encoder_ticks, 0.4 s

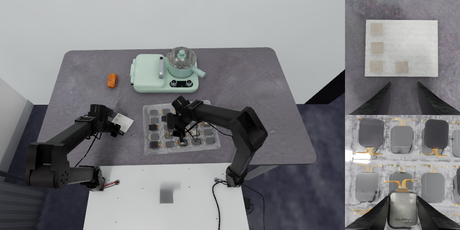R joints 40 100 60 -35 -20 -53, 235 -36 44, -4 42 -91, 100 9 -1, 34. L joints -4 75 32 -24 9 21, 262 256 35, 35 -19 -92, -47 -89 1, 31. Camera -145 -11 916, 48 -3 -88, -3 -100 2
2504,3187,2733,1653,1822,1441,34,2006,2896,2415,1780,2154,2290,31

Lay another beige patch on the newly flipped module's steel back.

2541,3228,2752,1690,1835,1480,27,1983,2950,2424,1844,2130,2239,29
